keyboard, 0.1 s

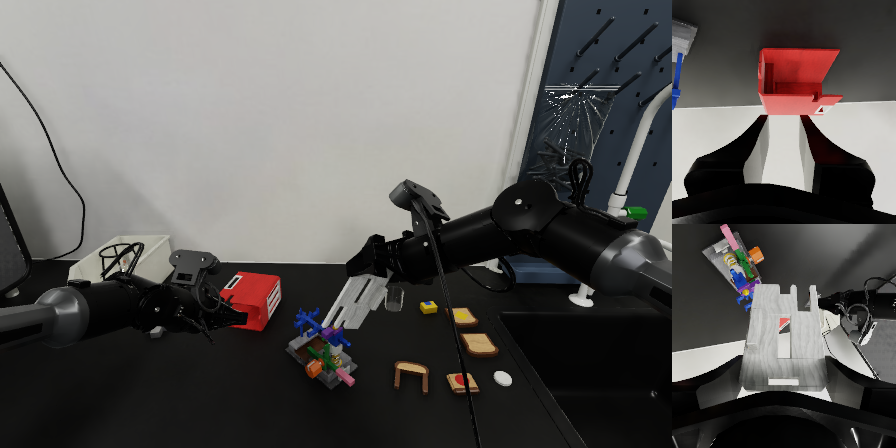R 56 249 410, -66 58 48, -75 -44 -50, 74. L -225 391 490, 14 61 78, -99 0 17, 23. Camera 531, 0 39 92, 100 0 0

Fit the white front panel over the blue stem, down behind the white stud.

R> f10 w1 i1 q2 l4 x41 L> d5 f5 w6
